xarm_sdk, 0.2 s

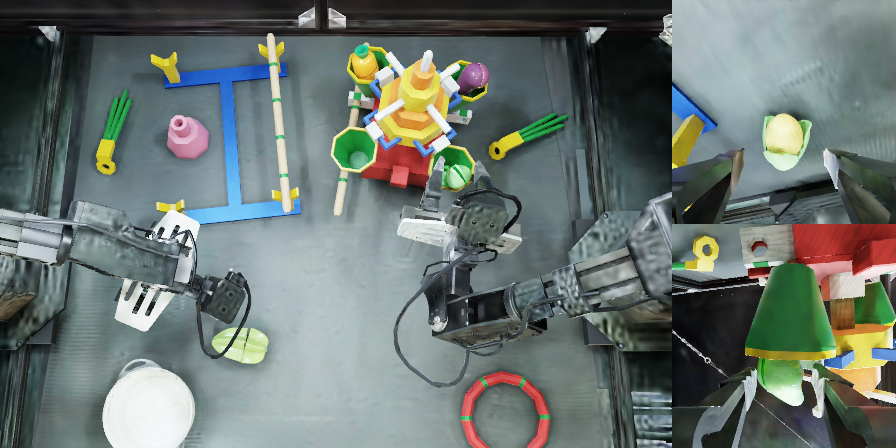R 133 -188 141, 98 -13 -17, 14 99 10, 42. L 7 237 66, 13 32 -94, -92 38 0, 60. Camera -151 -21 908, 26 0 -97, 0 -100 0
right.set_servo_cartesian([133.1, -187.5, 141.2, 150.5, 78.8, 142.7])
right.set_gripper_position(575)
left.set_servo_cartesian([6.9, 236.8, 65.7, 179.9, 20.1, -112.7])
left.set_gripper_position(834)

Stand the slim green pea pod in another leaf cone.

right.set_servo_cartesian([133.1, -187.6, 141.2, 150.5, 78.8, 142.7])
right.set_gripper_position(652)
left.set_servo_cartesian([9.9, 244.2, 45.0, 179.8, 20.3, -112.5])
left.set_gripper_position(847)
